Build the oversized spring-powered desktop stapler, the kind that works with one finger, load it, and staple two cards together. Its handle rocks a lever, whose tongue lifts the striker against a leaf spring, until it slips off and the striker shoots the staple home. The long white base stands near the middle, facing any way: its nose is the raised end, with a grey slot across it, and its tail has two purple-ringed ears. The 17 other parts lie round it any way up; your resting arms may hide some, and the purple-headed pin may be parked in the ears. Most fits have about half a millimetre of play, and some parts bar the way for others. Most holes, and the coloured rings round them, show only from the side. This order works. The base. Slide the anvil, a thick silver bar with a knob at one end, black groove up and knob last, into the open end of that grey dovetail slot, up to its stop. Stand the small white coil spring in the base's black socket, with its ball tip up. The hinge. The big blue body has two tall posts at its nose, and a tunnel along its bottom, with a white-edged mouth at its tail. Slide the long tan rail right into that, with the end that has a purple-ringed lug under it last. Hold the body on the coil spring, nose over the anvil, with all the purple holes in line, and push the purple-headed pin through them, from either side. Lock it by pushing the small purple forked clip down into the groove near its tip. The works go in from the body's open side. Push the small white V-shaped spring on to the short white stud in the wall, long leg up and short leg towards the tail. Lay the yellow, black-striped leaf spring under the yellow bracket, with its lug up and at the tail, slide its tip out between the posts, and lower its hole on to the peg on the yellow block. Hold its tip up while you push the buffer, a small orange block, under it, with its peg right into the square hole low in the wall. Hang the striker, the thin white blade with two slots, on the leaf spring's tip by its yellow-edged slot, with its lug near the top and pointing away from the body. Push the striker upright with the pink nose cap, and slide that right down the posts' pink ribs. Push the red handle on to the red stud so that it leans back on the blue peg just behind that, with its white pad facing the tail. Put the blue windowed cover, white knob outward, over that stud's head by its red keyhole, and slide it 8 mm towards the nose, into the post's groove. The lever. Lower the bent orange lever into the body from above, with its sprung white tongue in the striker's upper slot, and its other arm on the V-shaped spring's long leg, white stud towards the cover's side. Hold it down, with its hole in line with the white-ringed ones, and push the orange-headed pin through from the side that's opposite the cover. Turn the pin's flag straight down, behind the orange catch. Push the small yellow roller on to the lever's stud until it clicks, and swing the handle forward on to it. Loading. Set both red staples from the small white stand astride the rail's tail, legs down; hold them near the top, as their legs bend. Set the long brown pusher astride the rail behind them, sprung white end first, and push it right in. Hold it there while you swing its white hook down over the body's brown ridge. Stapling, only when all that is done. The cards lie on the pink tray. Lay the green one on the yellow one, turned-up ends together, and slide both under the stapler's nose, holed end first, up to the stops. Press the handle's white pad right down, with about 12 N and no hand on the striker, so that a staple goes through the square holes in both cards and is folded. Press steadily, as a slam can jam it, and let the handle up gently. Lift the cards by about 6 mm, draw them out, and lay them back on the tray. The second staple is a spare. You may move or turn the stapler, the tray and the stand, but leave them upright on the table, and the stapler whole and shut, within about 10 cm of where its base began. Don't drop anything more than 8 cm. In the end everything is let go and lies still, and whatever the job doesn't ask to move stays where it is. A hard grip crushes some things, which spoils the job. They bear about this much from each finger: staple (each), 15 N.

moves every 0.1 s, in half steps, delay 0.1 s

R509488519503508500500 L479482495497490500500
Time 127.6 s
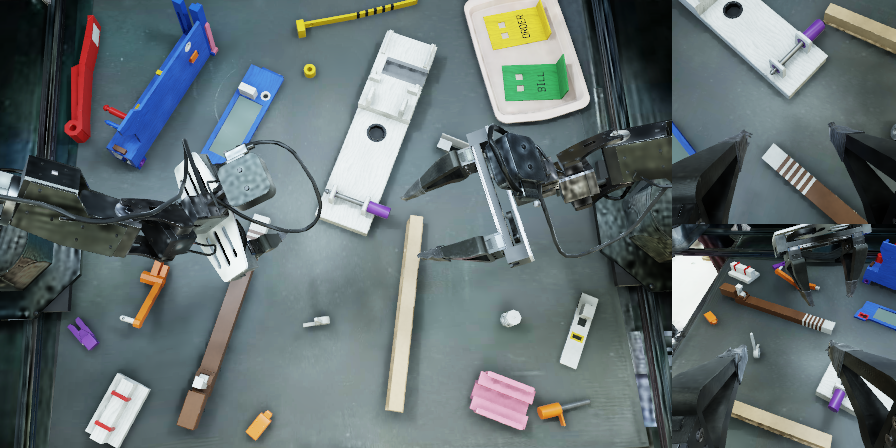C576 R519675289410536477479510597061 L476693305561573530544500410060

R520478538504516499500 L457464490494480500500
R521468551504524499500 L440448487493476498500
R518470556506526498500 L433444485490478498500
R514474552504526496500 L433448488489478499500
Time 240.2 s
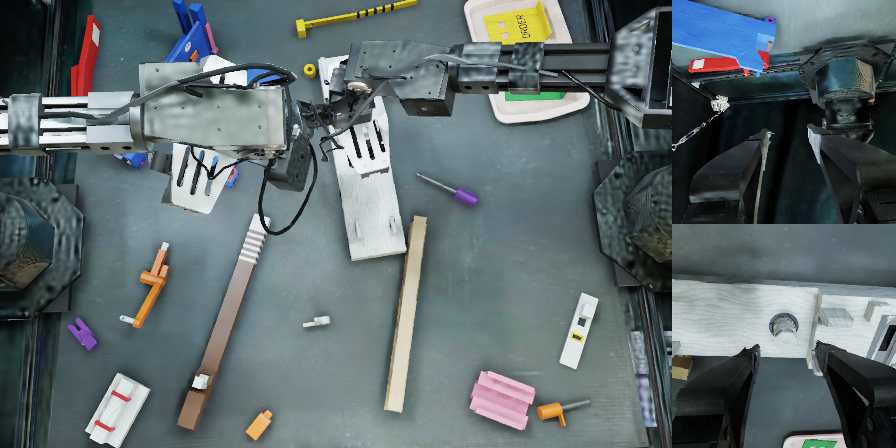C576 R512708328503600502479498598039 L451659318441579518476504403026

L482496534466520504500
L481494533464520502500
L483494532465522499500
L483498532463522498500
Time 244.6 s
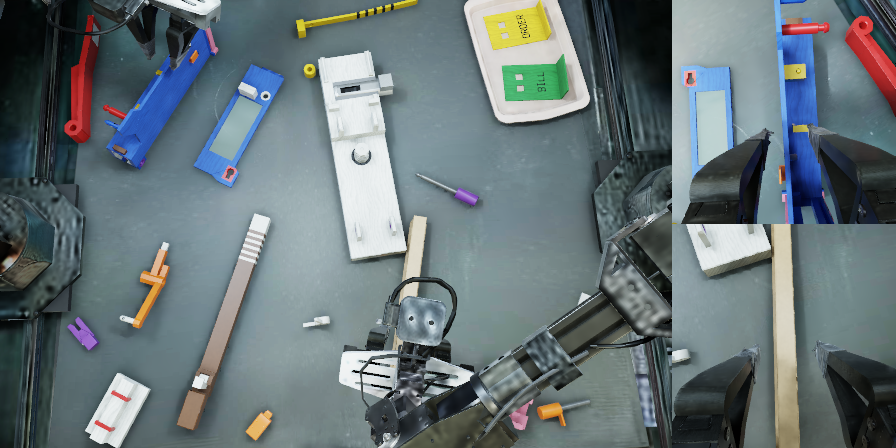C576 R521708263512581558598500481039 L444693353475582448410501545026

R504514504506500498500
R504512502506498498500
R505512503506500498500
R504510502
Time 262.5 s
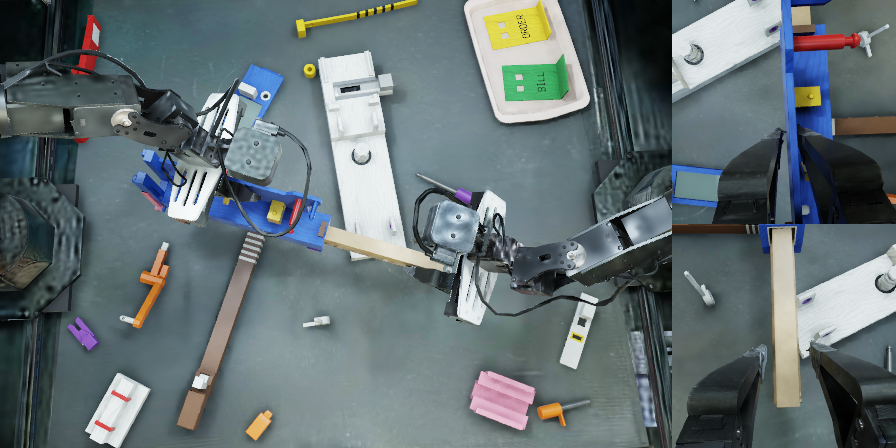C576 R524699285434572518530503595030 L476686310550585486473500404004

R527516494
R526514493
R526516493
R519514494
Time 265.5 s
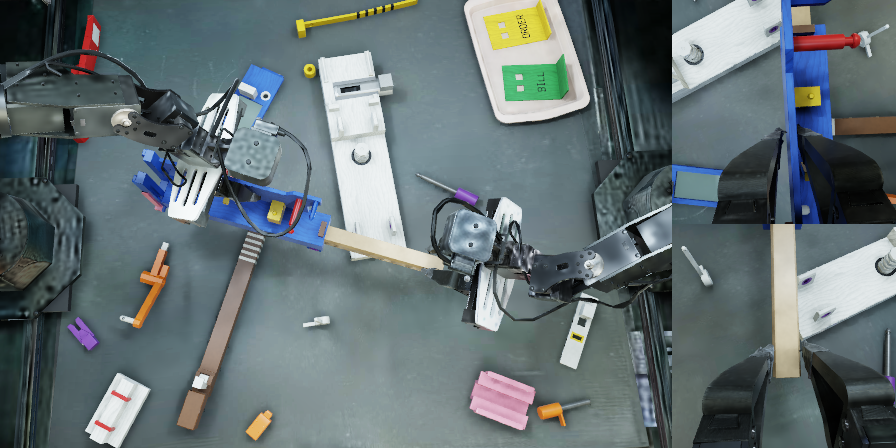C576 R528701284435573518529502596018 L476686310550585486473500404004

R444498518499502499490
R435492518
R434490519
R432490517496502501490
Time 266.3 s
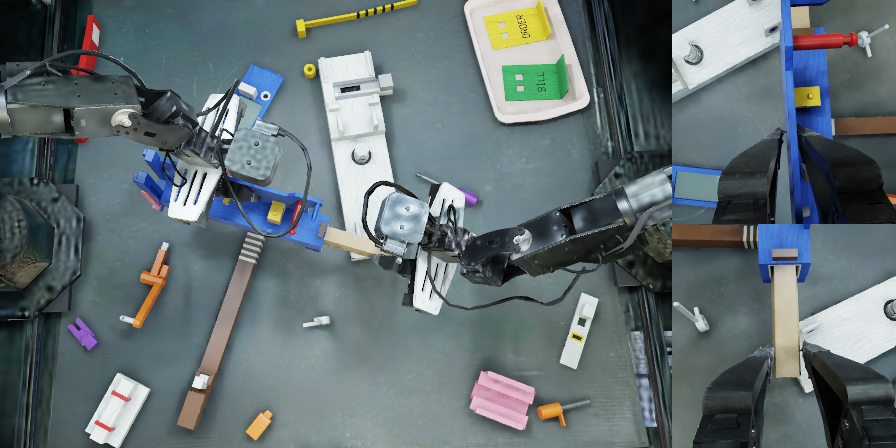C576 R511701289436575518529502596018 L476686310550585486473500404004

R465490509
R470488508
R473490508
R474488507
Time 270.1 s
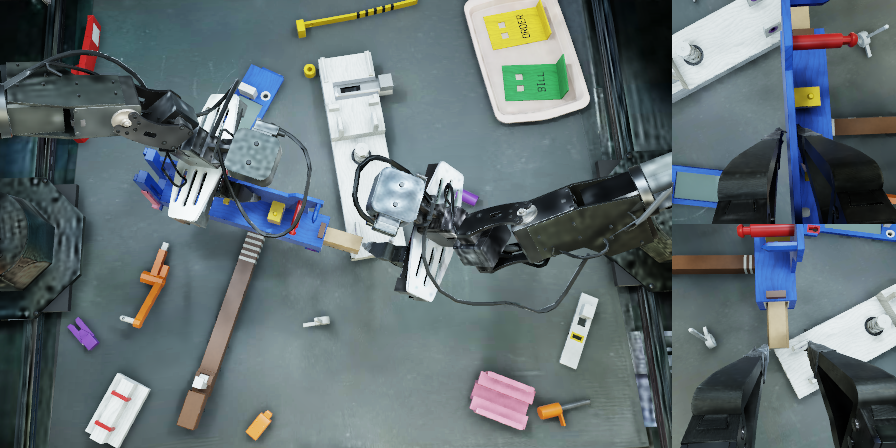C576 R513690292439577519532503595026 L476686310550585486473500404004

R591524521496506477500
R588538526496506477500
R585544532496508477500
R561538526497506481500
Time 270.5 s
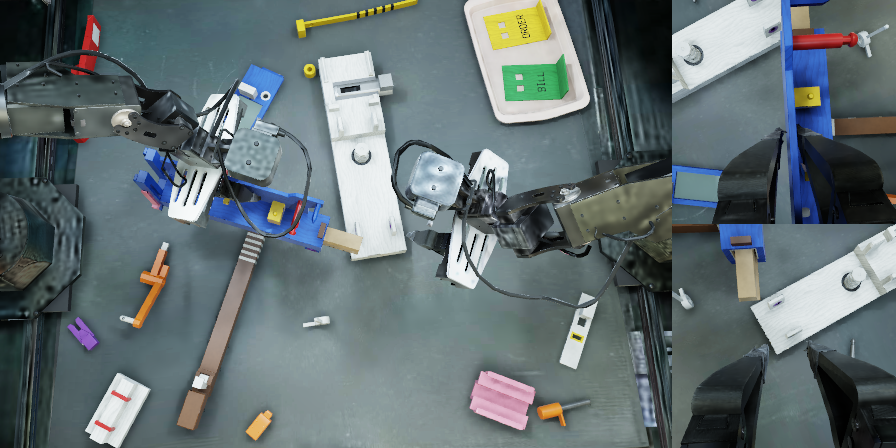C576 R528692296448583519536502593026 L476686310550585486473500404004

R561542529495506483500
R566550532495506483500
R574556538494506481500
R555546526495504486500
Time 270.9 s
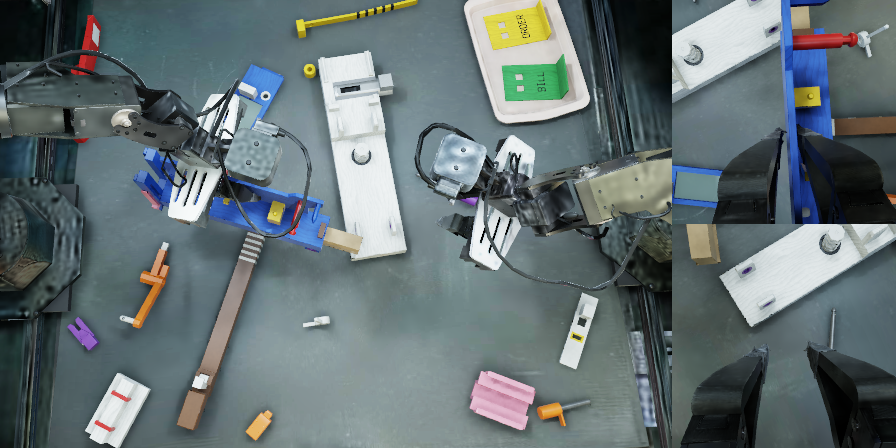C576 R538697301455588518539502592026 L476686310550585486473500404004

R554550527494504484500
R557554527493504483500
R559558530491506484500
R552552526492506485500
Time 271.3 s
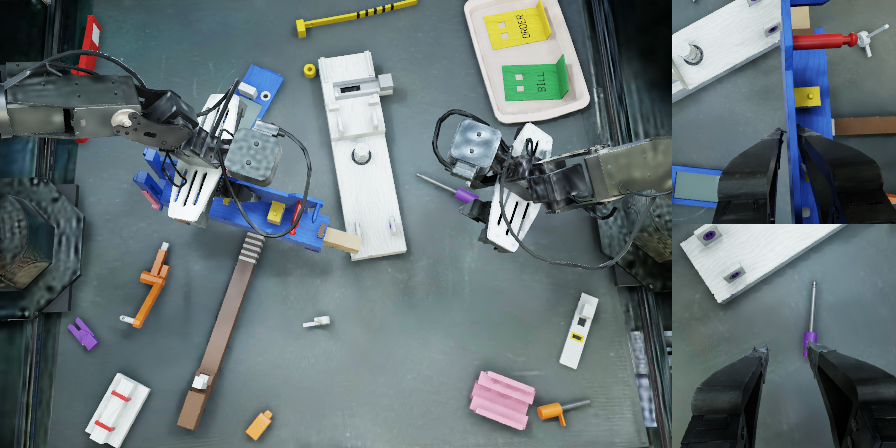C576 R545702306461591515542502591026 L476686310550585486473500404004

R538540512495504488500
R529540509494502490500
R524540508494502490500
R523542511494504490500
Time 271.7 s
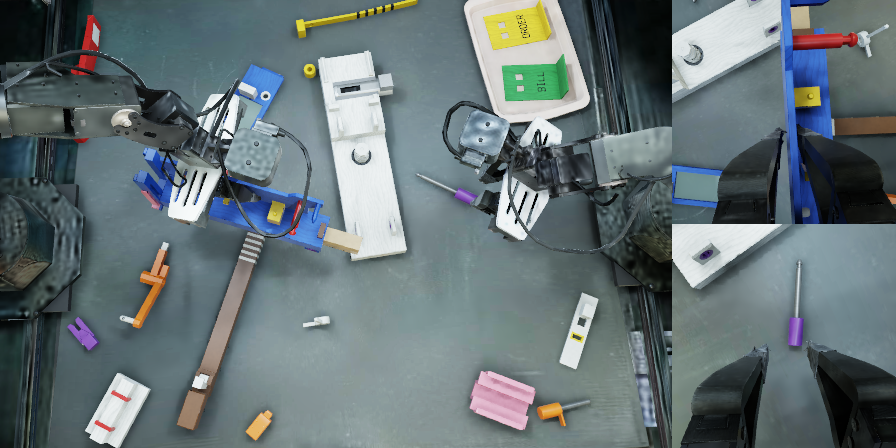C576 R549706309464592513543504590026 L476686310550585486473500404004

R522542507495502488500
R522540504496502490500
R521538503496502490500
R521538503496500490500
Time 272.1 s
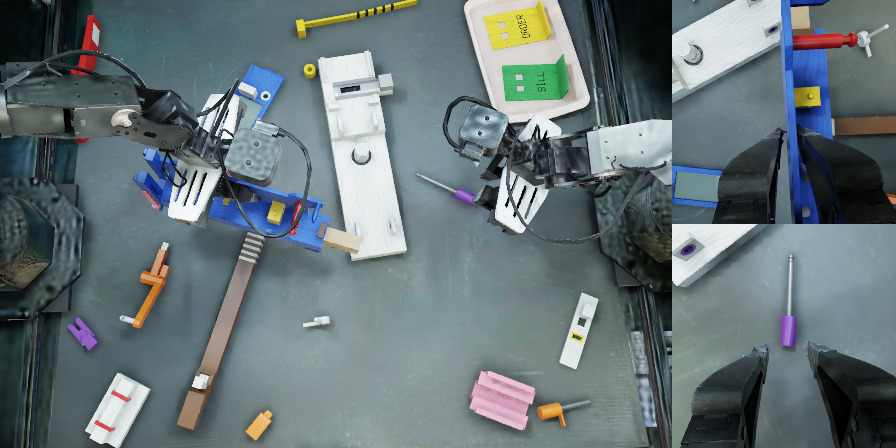C576 R550709310465593512545506589026 L476686310550585486473500404004

R522538504496500490500
R521534503496500490500
R518528500498500491500
R517524498499500490500
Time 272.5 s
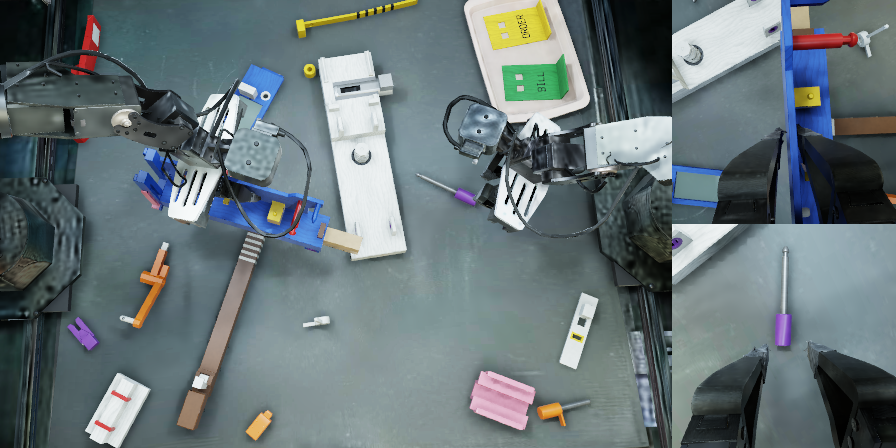C576 R551711311466594511545506589026 L476686310550585486473500404004

R516524497499500490500
R516522497498500491500
R513520496499500493500
R511516498
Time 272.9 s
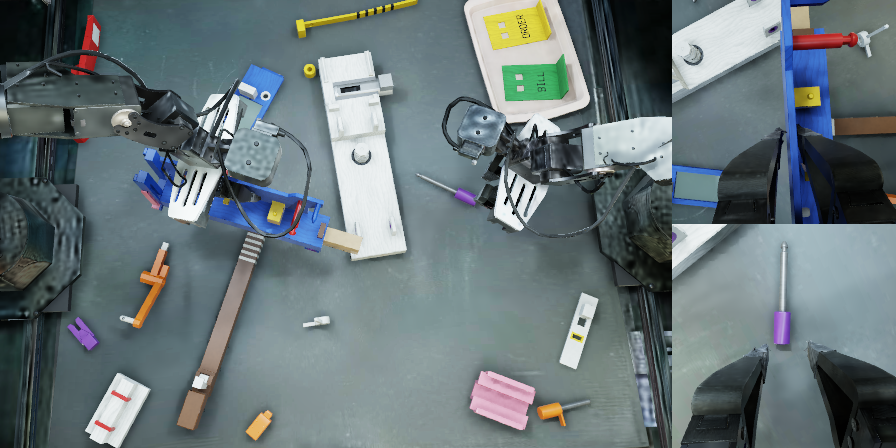C576 R552713311468594510545506589026 L476686310550585486473500404004

R507510499
R504506499
hold
hold
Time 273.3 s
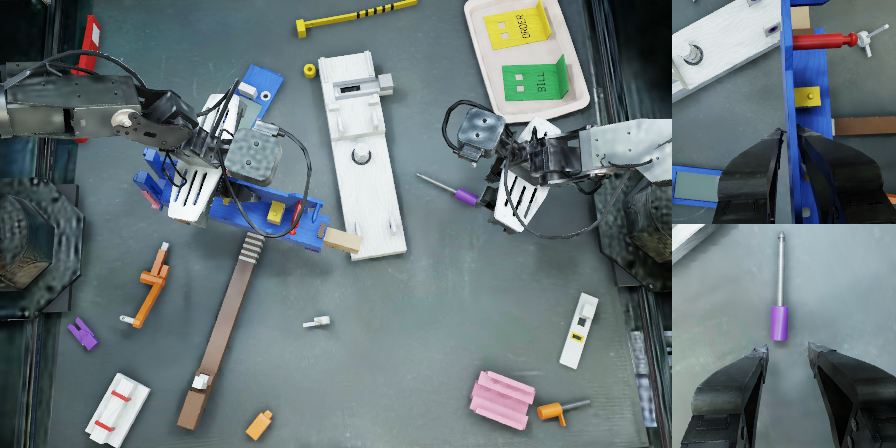C576 R553714311470595510545505589026 L476686310550585486473500404004

hold
hold
R493510495500504500500
R486520491499510499500
R488514492500506500500
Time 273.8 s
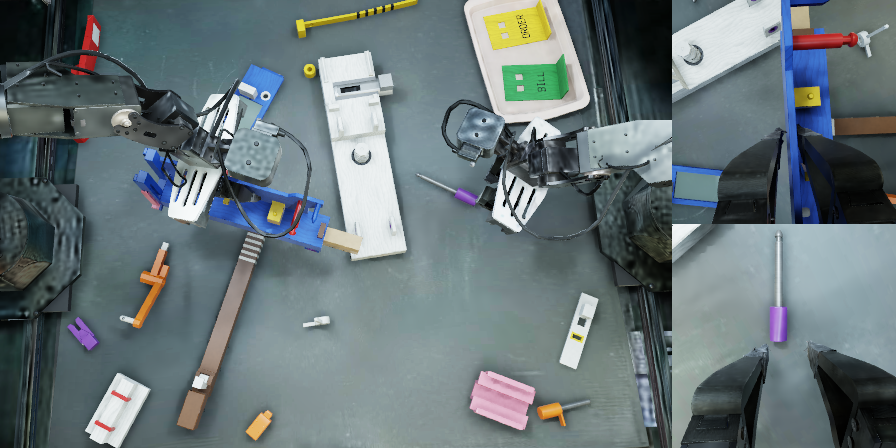C576 R553716310471595511549505587026 L476686310550585486473500404004

R486514496
R484512501
R484514501
R487512501
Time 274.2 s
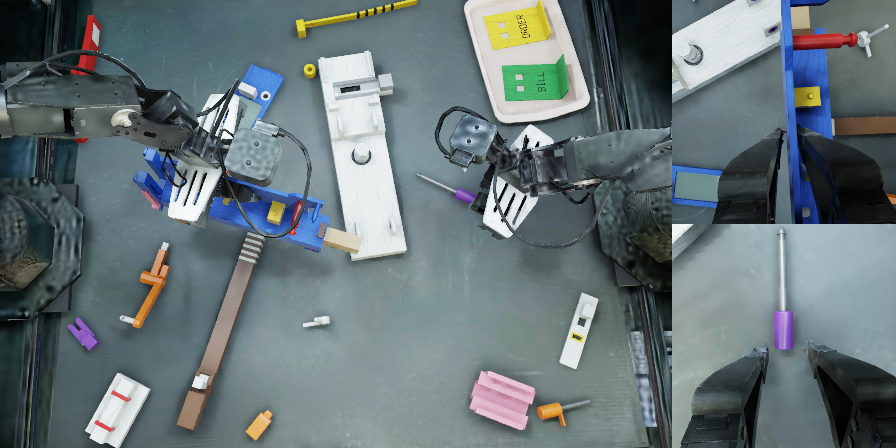C576 R552719310471595511549505587026 L476686310550585486473500404004

R489510502
R491510502
R490510504
R490510504
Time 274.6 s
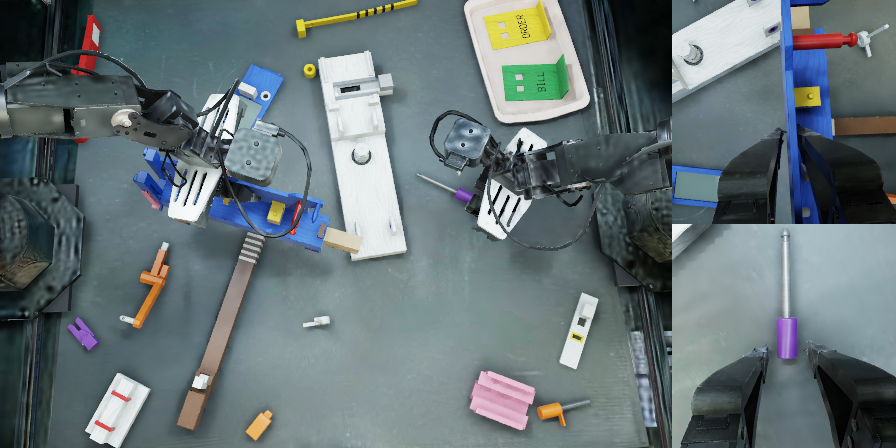C576 R550722310471595511549505587026 L476686310550585486473500404004

R493506504
R494500502
R494496502
R497498503
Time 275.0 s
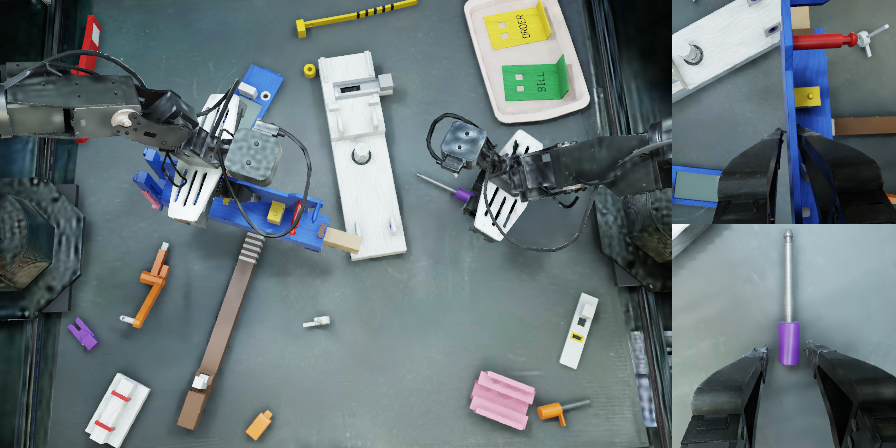C576 R550723310471595511549505587026 L476686310550585486473500404004

R497496503
R497498503
R497496503
R496496501
R496496501
R496496501
R496496501
R496496501
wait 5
R500500500500502500474
R500500500500502500474
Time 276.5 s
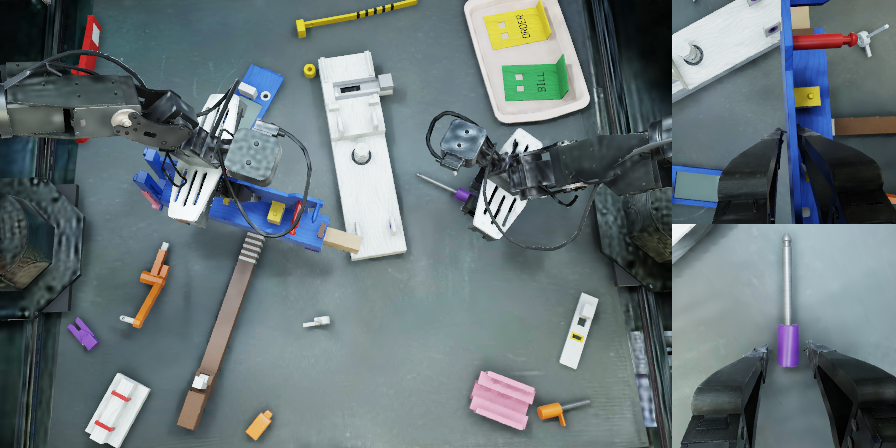C576 R550722310471595511549505587015 L476686310550585486473500404004

R501500499499500499486
R500500497500500500486
R499500499500500500486
hold
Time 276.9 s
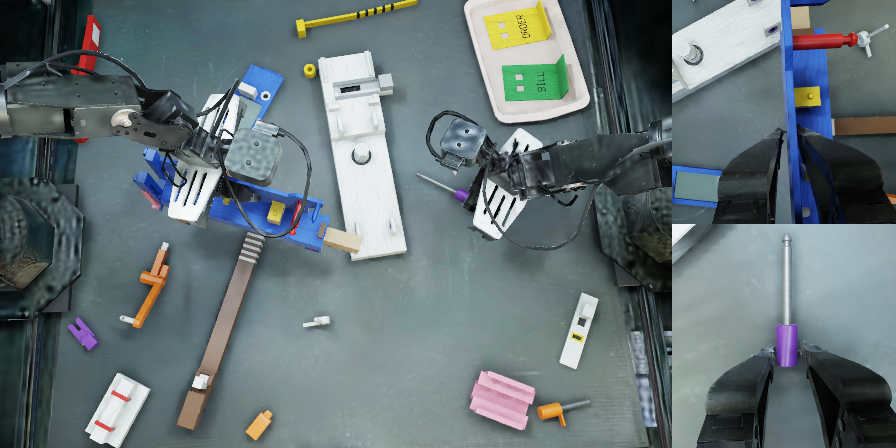C576 R550722310471595511550505587015 L476686310550585486473500404004

hold
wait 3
R500480500 L501488504500510500496
R500458500 L504474510500522500496
R499444496506492498490 L520464520500532500496
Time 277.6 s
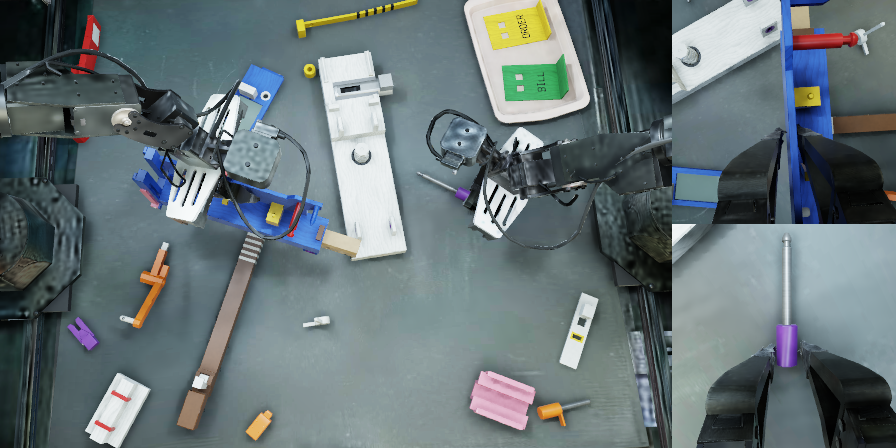C576 R550719311472595512550504587015 L476684309549586483466501406004

R499444493512482495490 L537464526499536501496
R501460486519472491490 L551470527499538501496
R501476483525468492490 L555474526499540501496
R500490482527466492490 L561476526499540501496
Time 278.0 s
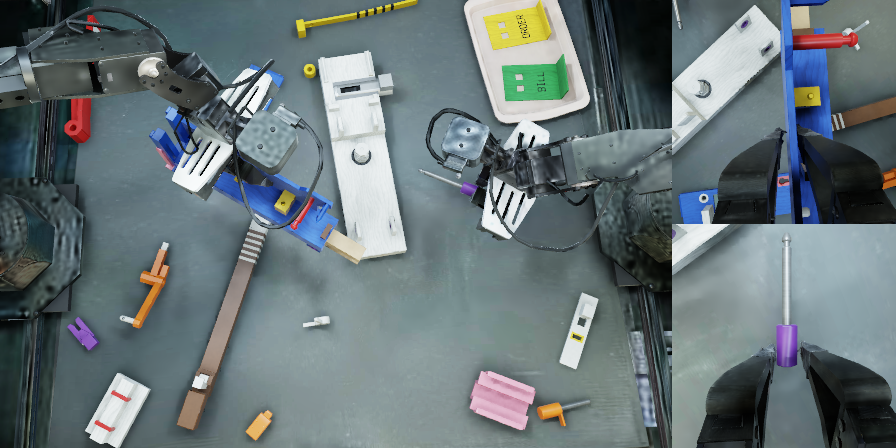C576 R551712310474595517538493592015 L485678313543586472444501417004

R501496483527466494490 L564478526499540501496
R501500483527466494490 L566480527499540501496
R504506483527466494490 L568482528497540500496
R505512485529466496490 L566486527497542500496
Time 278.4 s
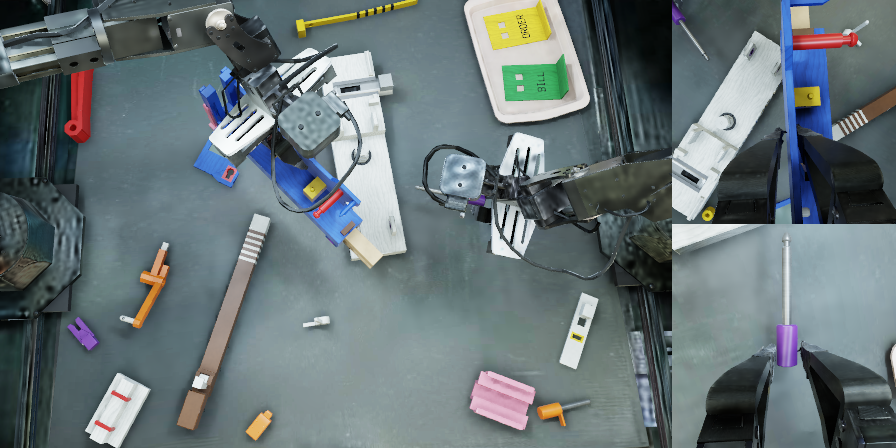C576 R550711308472592527519478596015 L497675316534586462425500434004

R508516488530466497490 L566486527497542500496
R509520489528464499490 L565488525497542500496
R508520491528464499490 L562492522499542501496
R504524496525466501490 L557498519499540501496
